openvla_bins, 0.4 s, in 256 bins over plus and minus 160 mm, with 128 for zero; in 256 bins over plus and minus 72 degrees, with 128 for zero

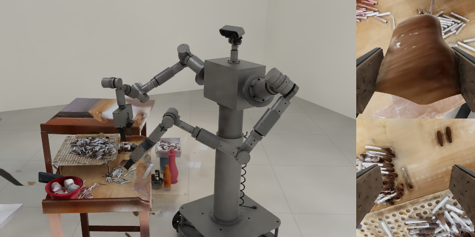R -279 95 1935, 9 94 33, -27 34 -90, 66. L -217 206 1655, -59 65 49, 37 -32 87, 60. Base. Camera 872, 0 -94 -34

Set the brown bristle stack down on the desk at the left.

111 158 164 128 92 124 212 109 168 96 128 84 117 176 128 128 128
